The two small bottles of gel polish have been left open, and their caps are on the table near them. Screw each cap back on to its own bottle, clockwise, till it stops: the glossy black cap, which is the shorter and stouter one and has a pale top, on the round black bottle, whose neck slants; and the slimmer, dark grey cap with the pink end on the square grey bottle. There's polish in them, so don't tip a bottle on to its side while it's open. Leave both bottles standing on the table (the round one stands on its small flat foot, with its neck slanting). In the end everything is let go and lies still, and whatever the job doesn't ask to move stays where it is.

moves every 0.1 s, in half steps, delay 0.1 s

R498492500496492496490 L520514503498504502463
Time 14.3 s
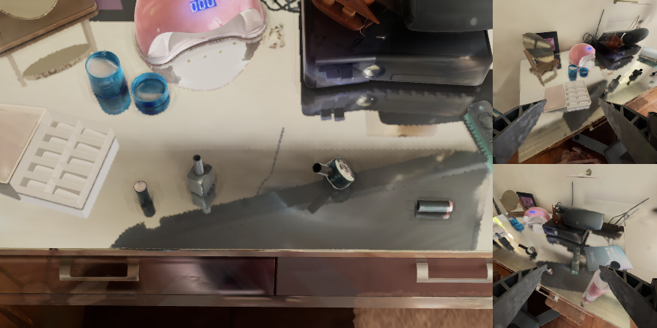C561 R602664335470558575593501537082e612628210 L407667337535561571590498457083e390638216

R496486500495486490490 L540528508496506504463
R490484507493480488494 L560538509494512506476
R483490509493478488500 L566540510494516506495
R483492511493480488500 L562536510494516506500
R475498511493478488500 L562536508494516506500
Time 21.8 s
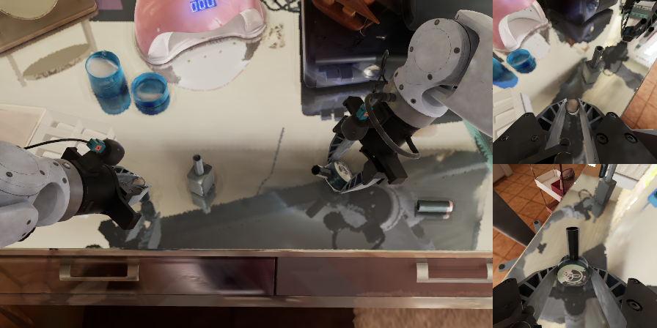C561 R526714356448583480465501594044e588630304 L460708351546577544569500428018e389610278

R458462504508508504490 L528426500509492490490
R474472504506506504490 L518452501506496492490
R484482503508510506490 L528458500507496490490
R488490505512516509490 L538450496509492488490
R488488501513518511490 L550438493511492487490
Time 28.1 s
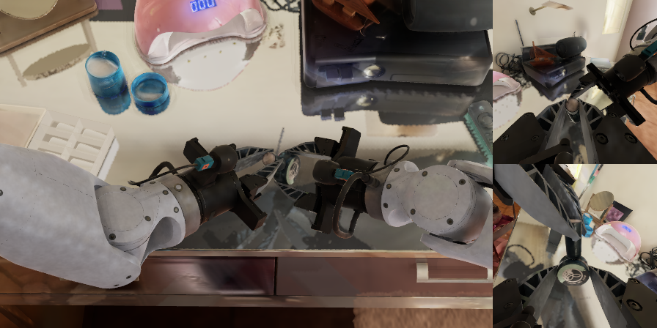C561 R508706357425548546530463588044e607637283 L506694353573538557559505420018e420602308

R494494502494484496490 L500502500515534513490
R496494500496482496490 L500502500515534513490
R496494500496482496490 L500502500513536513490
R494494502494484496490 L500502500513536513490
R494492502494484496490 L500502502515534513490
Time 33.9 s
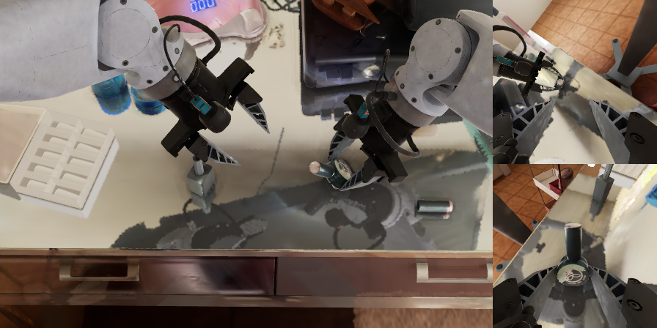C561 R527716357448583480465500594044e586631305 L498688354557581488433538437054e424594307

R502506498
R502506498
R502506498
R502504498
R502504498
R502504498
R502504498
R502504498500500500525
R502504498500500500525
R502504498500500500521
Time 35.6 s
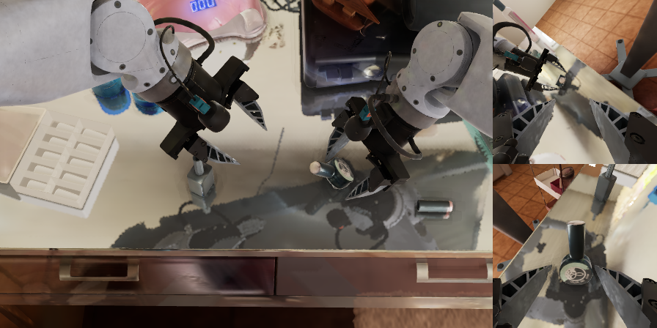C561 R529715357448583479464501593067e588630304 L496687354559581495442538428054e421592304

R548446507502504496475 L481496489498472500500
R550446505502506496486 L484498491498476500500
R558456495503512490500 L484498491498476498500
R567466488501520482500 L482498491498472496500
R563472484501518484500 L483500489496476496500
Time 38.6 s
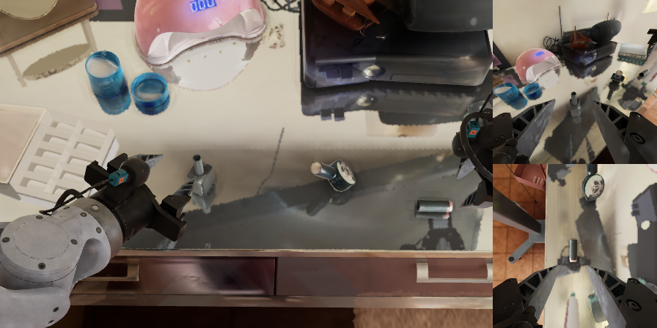C561 R569707346474597501504500600043e613616278 L474693349545549575584504446054e387613275

L506510500501490488500
L504508498e511492521
L502504498e509488515
hold
hold
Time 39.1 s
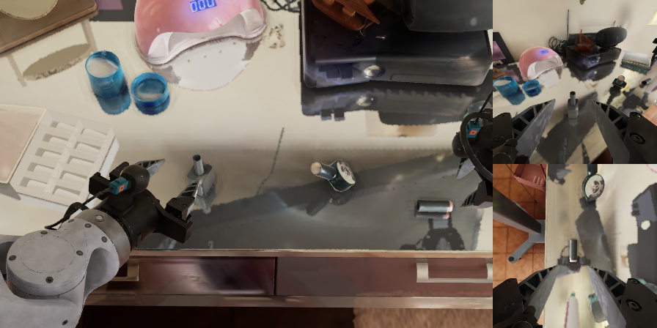C561 R569707346474597501504500600043e612616278 L474695349544547577587500450054e390614281

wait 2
R494514500 L505524510
R490530499 L511548521498498502500
R486540497 L515566521e553508583
R486538497 L517562519e558510577
R488532497 L513556515500500502500
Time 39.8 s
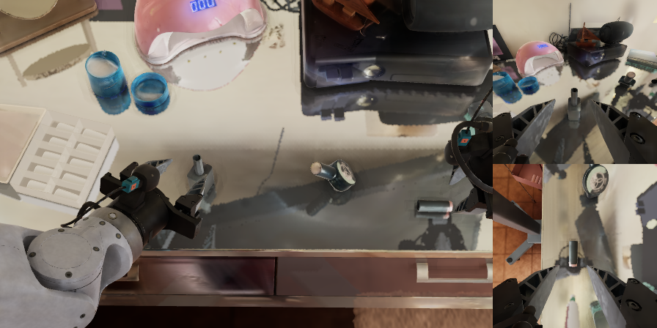C561 R567713346474597501505500600043e612618280 L477705354543547577587500451054e396615291

R490526499 L509544513
R494516500 L510528505e538500538
R496510500 L508520508e542488538
R496508502 L509518511
R496508502 L507516512
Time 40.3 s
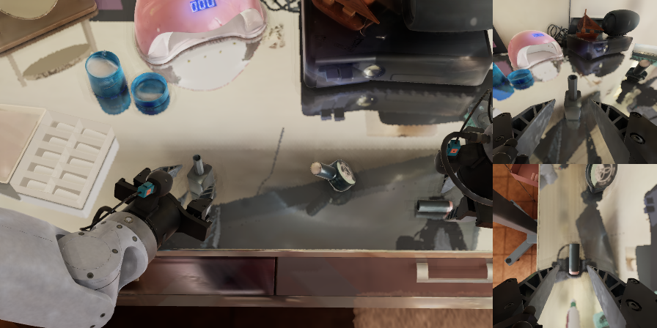C561 R566717345474597501504500600043e611619282 L478712357542547578588500452054e406617301

R496506502 L508514508e533492526
R498506502 L506510506e538486528
R498504500 L508508504
R498504500 L504508506
R498504502 L504508506
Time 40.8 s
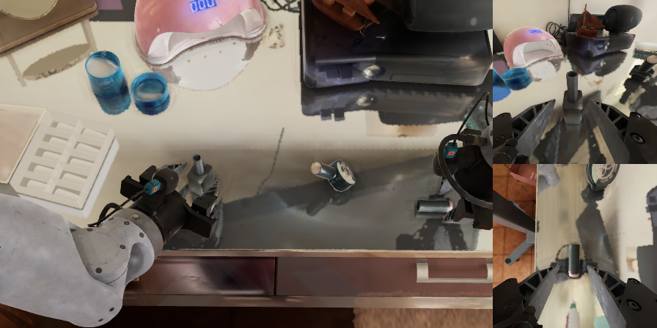C561 R566718345474597501504500600043e610620282 L479715358542547578588500452054e412616306

R498504502 L506508506e525494515
R498502502 L506506504e527490518
R498502500502500500460 L504502500500502502460
R498500500502500500460 L500500500500500502460
R498500500500500500472 L500498500500500500460
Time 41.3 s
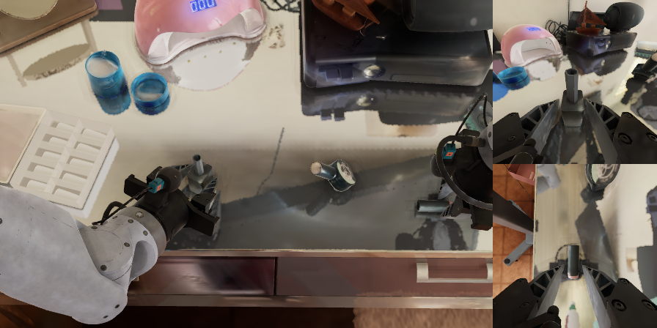C561 R565719345474597501504500600016e610620283 L480716359542547578588500453026e415616308

R502500502500500498485 L500500498500500500475
R502500500500500498485 L500500498500500500474
R498500500500500500485 L500500498500500500474
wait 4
R496486500500498500490 L502482500
R490472499502494502490 L502466500
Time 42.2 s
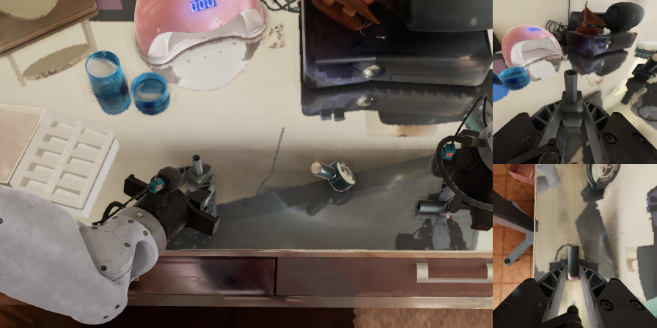C561 R565719345474597500504501600016e610620283 L480715359542548577588501452027e415613307

R484466503506480504490 L510442507500506502490
R482466505508468506490 L516432509500510506490
R490476505506480504490 L512448509502506502490
R486478505508478504490 L508472504502516508490
R480474503510468507490 L504488500497528516490e506458492
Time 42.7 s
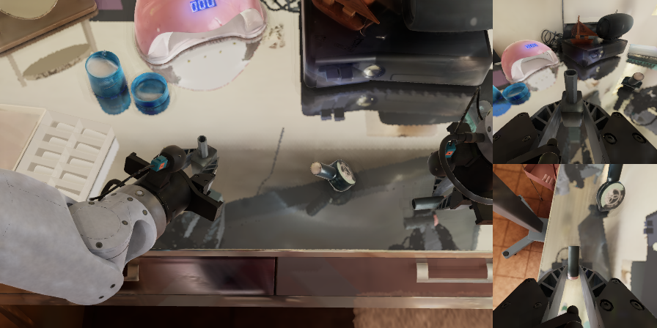C561 R561713345471596499484496599016e610618282 L483705359546551573583504445027e413603304

R474468502510464509490 L504484508501532518490
R474468504510464509490 L501484512503532516490
R472470504512462509490 L502486508503534516490
R472472504512464509490 L502486508503534516490
R472472502512464509490 L502488508505534514490
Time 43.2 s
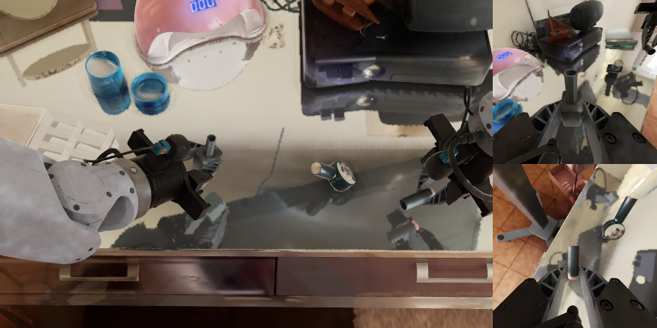C561 R554706344464593496453486587016e610617283 L484702358558559556561514422027e416595303

R472472502514464509490 L502488508505534512490
R470472504513464511490 L502490508505534512490
R470472504513464511490 L502490508505534512490
R472474504516464509490 L502490506505536510490e502498500
R470474504515466511490 L502490508508536508490e500504502
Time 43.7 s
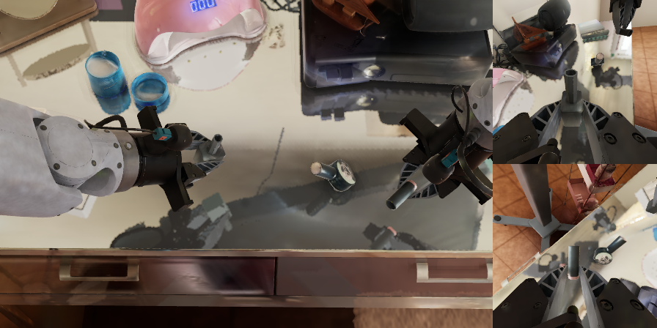C561 R547701344458590493429472565016e609616285 L485701358567564537530522407027e419591303

R468472502515466511490 L501488510508534506490
R470474502515466511490 L504490506506536506490
R468474502515464511490 L506490506508538504490
R468476504515466511490 L506492506508536502490
R470476504517466511490 L504494504508536502490
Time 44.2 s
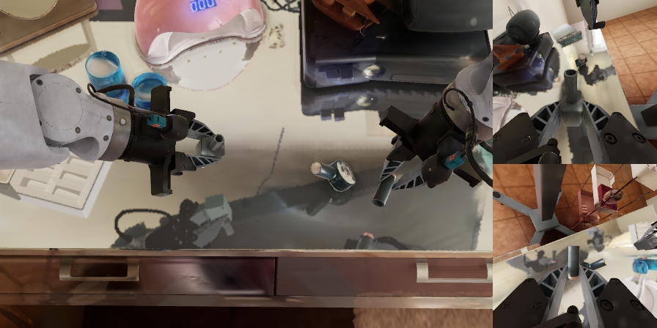C561 R539694344451587490417457535016e608615286 L486698358573566517497528404027e421593305

R470478500517466513490 L504492504508536500490
R468478498515468513490 L506490506508536498490e501528512
R468480498515468513490 L506492506508536498490e499534514
R468480500517466513490 L506488508508536496490
R470482500517468513490 L504488506508536494490
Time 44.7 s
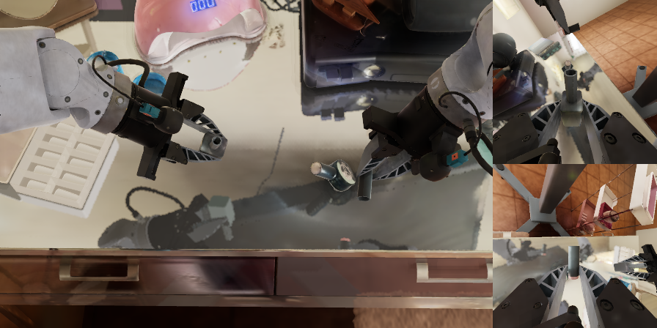C561 R532689344446583488416445502016e605614288 L487696358576565495465535413027e423599308

R468480500517470513490 L506488506508536494490
R476474501521466509490e459402524 L506488504508536494490e501548514
R474468504525462509490e471444516 L506492506504520496490e490538505
R474472502523464511490 L503494510
R470476500519470513490 L500498504
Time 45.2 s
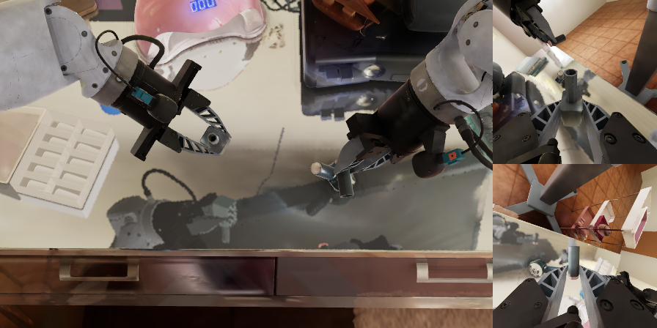C561 R524684343440579485428439468016e600604292 L488694358575563480447539425027e423606310

R468480500519472515490 L502498504
R470482500519472515490e487490509 Le484512495
R470482500519472515490e481476511 Le482514495
R474482502523470511490
R470478504523470513490
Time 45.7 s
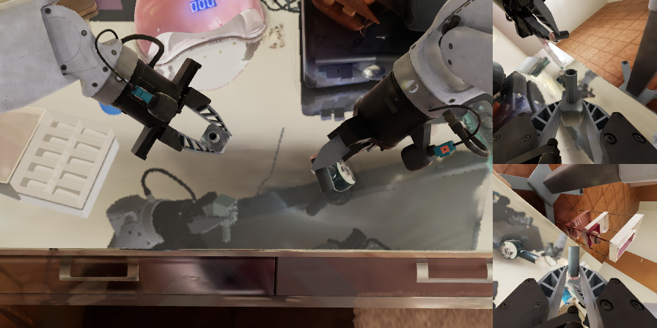C561 R516680343435573482448439440016e598604294 L488694359576562481448540424027e422608310

R470480502523472515490
R468482500523472515490e483486511
R470484498521474515490e483486511
R472484502523474511490
R472482504525474513490 Le486510495
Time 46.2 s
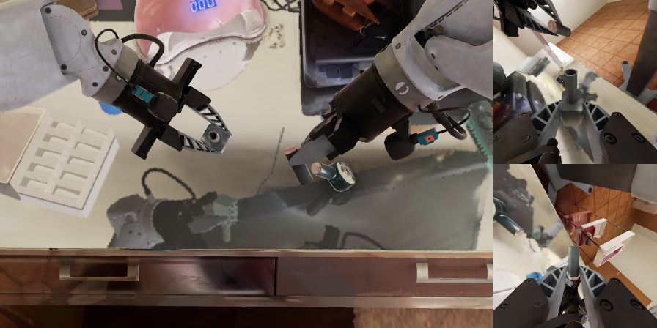C561 R508676343430568480474449418016e595602296 L488694359576562481448540424027e421608310

R470480502525474515490 Le486510495
R470484500523474515490
R470486500523474515490
R470486500525474517490
R472486500525476517490
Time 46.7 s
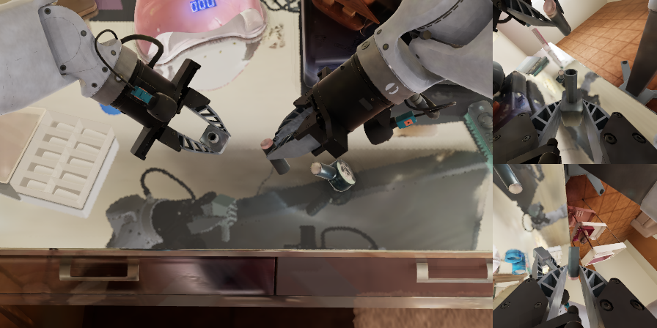C561 R501671343425562477502468405016e593603299 L488694359576562481448540424027e420609310

R472488500525476515490
R472488502525476515490
R470488502525478517490
R472488502527478518490
R474490500527478518490
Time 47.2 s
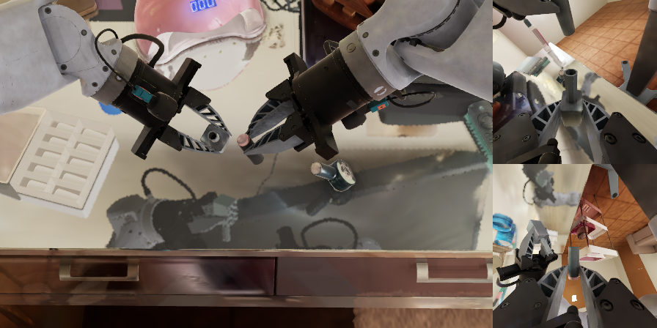C561 R494668343421556475526494404016e591605301 L488694359576562481448540424027e420609310

R472490502527478518490
R474492504527480518490
R474492504527480518490
R484496503516488509490
R486498503514490509490
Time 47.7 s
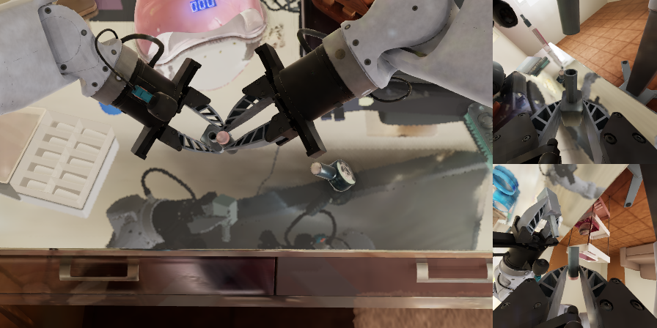C561 R488666343418551473541519411016e588608303 L488694359576562481448540424027e420609310

R484496505519488513490
R486498503517490511490
R490502503512492509490
R490502505510492507490
R490506507510494507490
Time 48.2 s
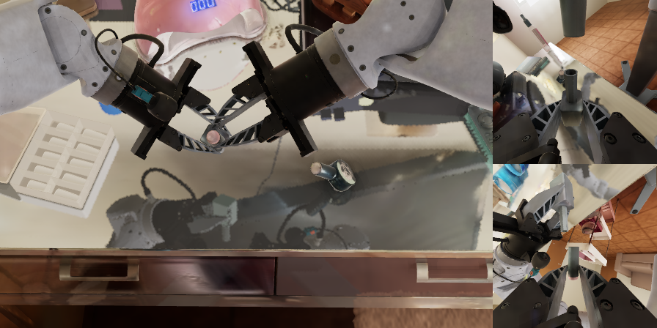C561 R485666344417547472547534418016e587610305 L488694359576562481448540424027e420609310

R490504507510494507490
R492504506510494507490
R494502506506496504490
R496500504
R498500502
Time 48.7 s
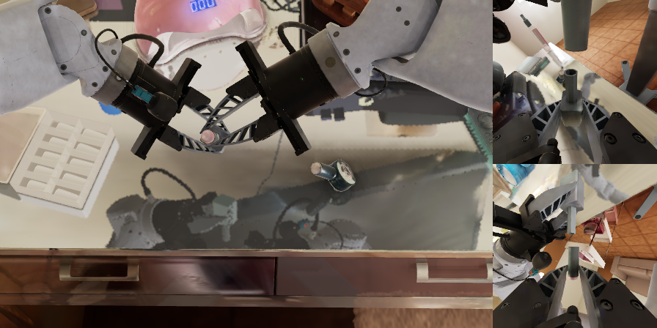C561 R484667345416546471549541423016e585612306 L488694359576562481448540424027e420609310

hold
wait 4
R502504506
R503510512
R503514514502500502490
R502510508
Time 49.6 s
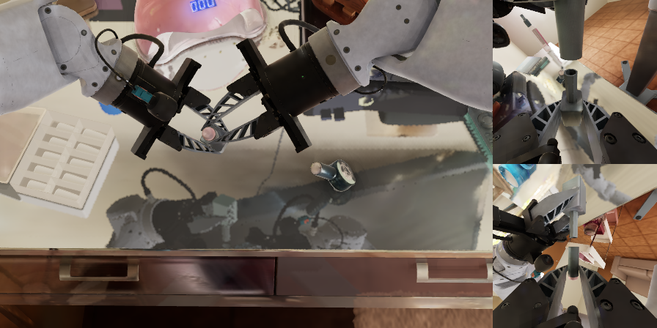C561 R484668347415545471548542423016e584613307 L488694359576562481448540424027e420609310

R502512506
R500516508
R500520508
R500520506
R502520508
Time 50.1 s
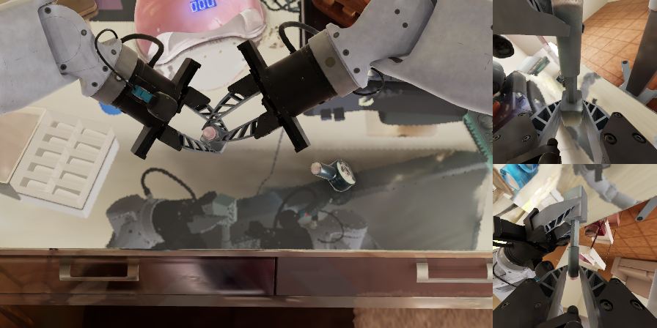C561 R484672349415544472548542423016e582615308 L488694359576563481448540424027e420609309

R501520510
R501520510
R502518508
R502518508
R501520510
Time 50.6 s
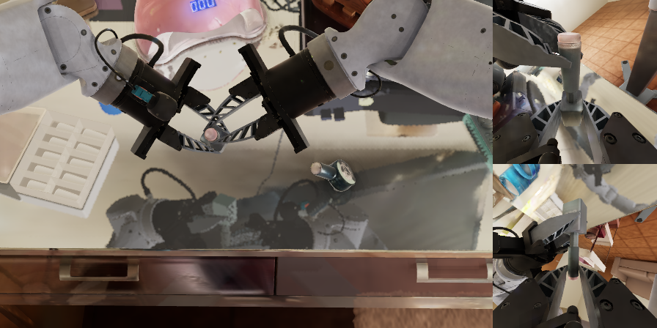C561 R484676351415544471548542423016e580618309 L488694359576563481448540424027e420609309

R501520510
R502518508
R502512506
R502508504500514506490 L500498500500488492490
R500506504499528514490 L502498502501476486490
